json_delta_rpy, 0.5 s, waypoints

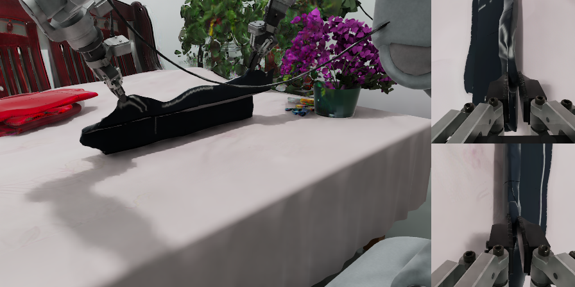R 530 -77 194, 28 25 -93, 95 4 30, 9. L 527 384 169, 27 -52 -81, -96 -5 -29, 9. Camera -318 837 381, 70 -63 -33, -67 -74 0

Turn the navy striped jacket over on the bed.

{"right": {"position": {"x": -123.6, "y": -3.4, "z": -96.8}, "rotation": {"roll": -0.2, "pitch": 1.1, "yaw": -0.4}, "grip": 0.00}, "left": {"position": {"x": -116.7, "y": -2.1, "z": -96.5}, "rotation": {"roll": 4.0, "pitch": 4.7, "yaw": -10.8}, "grip": 0.00}}
